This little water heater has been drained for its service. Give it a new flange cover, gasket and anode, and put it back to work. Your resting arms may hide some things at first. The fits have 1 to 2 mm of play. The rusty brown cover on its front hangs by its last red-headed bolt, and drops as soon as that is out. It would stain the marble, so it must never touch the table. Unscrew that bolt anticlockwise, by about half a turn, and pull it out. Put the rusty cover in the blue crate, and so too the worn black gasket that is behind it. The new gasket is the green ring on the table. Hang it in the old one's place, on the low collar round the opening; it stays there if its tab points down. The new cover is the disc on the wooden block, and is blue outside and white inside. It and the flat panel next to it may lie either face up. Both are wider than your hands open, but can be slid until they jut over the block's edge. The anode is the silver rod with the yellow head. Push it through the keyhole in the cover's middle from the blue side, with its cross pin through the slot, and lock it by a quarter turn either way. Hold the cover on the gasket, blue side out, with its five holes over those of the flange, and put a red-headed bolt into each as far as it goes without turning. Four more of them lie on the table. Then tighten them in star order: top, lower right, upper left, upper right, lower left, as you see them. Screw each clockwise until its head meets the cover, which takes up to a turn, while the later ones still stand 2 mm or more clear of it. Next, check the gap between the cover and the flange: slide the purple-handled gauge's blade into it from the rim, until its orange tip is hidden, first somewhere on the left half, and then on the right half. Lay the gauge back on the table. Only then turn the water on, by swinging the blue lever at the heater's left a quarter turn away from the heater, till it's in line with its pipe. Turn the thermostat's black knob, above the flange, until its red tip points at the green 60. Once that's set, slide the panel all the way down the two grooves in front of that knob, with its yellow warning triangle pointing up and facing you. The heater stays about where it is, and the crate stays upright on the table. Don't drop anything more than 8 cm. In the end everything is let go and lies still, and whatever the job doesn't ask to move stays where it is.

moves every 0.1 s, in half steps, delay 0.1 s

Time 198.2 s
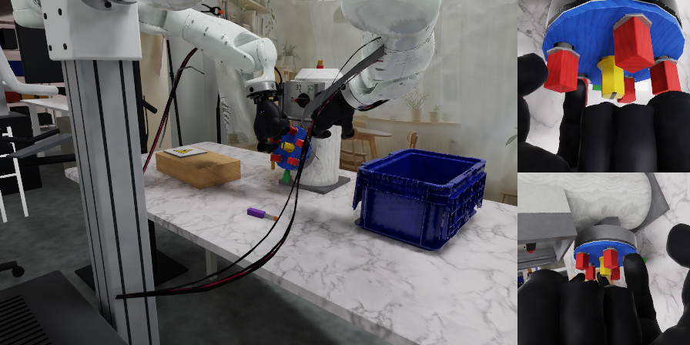C517 R548544467536582544576501435027e537478356 L511554506516559579533572439026e427466512

hold
L488492484
L476484468
L478486471477488475500
L488492484455476449500e382538555
L484500504446468439500e361556550
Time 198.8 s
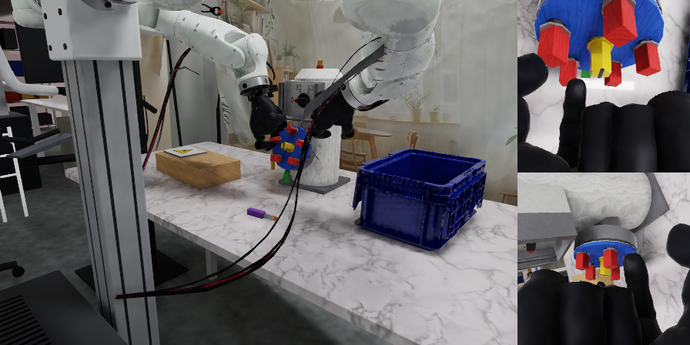C517 R548544467536582544576501435027e537478356 L509552501521565573544561434026e419468516

L489504502447468440500
L489508502445468442500
L489510502445468442500
L487512504445468442500
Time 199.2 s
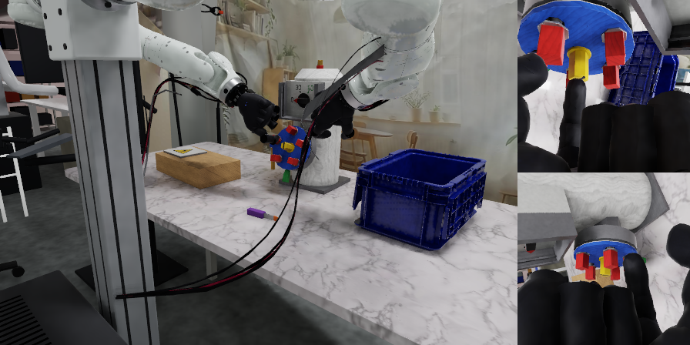C517 R548544467536582544576501435027e537478356 L509551501540575552575506434026e396480522

L490514501445470442500
L491516503445470442500
L490518504447470443500e475600455
L491520503470482468500e486568467
